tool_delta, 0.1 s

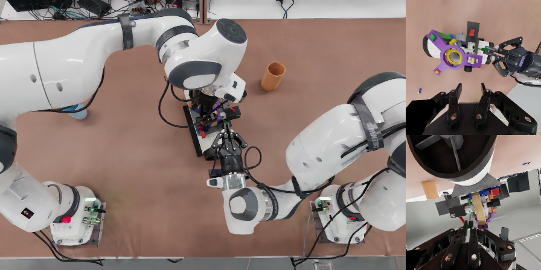R 78 784 328, -10 -1 99, -97 -22 -10, 8. L -21 715 337, -21 98 -6, 42 3 -91, 52. Camera 1038, 0 94 35, 100 0 0

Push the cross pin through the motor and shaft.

R500499505498500495492 L500500500
